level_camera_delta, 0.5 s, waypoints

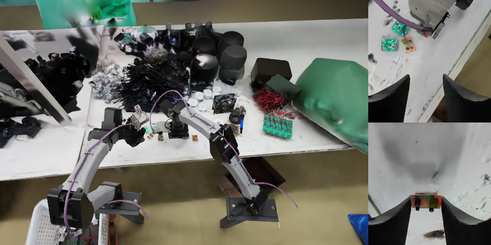R 22 952 513, -1 100 3, -11 -3 99, 40. L -184 834 442, 57 68 47, 63 2 -78, 45. Camera 1003, 2 85 53, 100 -2 0

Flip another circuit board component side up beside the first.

R500534500498501497477 L499516493496500503501
